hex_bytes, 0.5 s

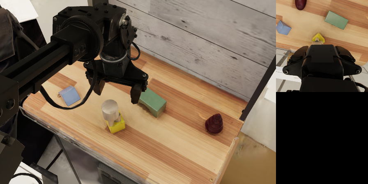R -33 483 290, 2 100 -5, 96 -3 -28, 52. Camera 603, 0 86 51, 100 0 0

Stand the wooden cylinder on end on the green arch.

7A17AE8958408A3741000
